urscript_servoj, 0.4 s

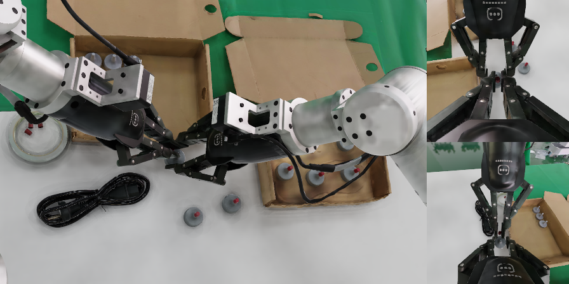R joints 40 13 -127 80 47 -71 38, 358 37 85, 10 49 -86, 98 -19 0, 32. L joints -58 -27 130 -44 -90 83 17, 358 58 130, -14 -69 -71, -98 20 0, 8. Camera 141 210 865, 28 -28 -92, -11 -96 26
servoj([0.6927, 0.2356, -2.2120, 1.3918, 0.8171, -1.2339, 0.6607]) # right
rq_move(188) # right
servoj([-1.0194, -0.4711, 2.2694, -0.7632, -1.5752, 1.4403, 0.2931]) # left
rq_move(237) # left

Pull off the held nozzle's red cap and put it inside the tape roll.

servoj([0.7267, 0.1564, -2.1541, 1.3019, 0.6627, -1.1560, 0.9101]) # right
rq_move(255) # right
servoj([-0.8768, -0.6636, 2.1873, -0.8492, -1.7076, 1.3482, 0.2645]) # left
rq_move(255) # left
